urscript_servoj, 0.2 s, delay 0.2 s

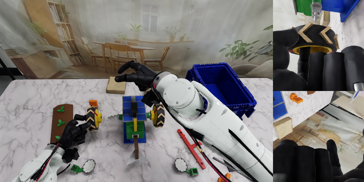R joints -57 -61 47 -103 6 32 5, 516 41 316, -2 100 -9, -92 2 40, 57, tips -33 -119 203, -20 -190 200, -30 -137 94, -13 -136 82, 2 -128 80. L joints 103 -65 -79 -89 -25 -7 -4, 455 174 143, 35 -83 43, 81 4 -59, 13, tips -26 156 181, -17 165 176, -29 139 86, -18 136 76, 1 130 70. Camera 86 -10 715, 68 0 -73, -1 -100 0
servoj([-0.9983, -1.0713, 0.8134, -1.7955, 0.1079, 0.5558, 0.0853]) # right
rq_move(96) # right
set_thumb([-0.033, -0.119, 0.203]) # right
set_index([-0.020, -0.190, 0.200]) # right
set_middle([-0.030, -0.137, 0.094]) # right
set_ring([-0.013, -0.136, 0.082]) # right
set_little([0.002, -0.128, 0.080]) # right
servoj([1.7906, -1.1322, -1.3857, -1.5533, -0.4422, -0.1253, -0.0641]) # left
rq_move(220) # left
set_thumb([-0.026, 0.156, 0.181]) # left
set_index([-0.017, 0.165, 0.176]) # left
set_middle([-0.029, 0.139, 0.086]) # left
set_ring([-0.018, 0.136, 0.076]) # left
set_little([0.001, 0.130, 0.070]) # left

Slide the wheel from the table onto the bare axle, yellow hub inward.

rq_move(88) # right
servoj([1.7693, -1.1538, -1.3602, -1.5354, -0.4034, -0.1335, -0.0409]) # left
rq_move(245) # left
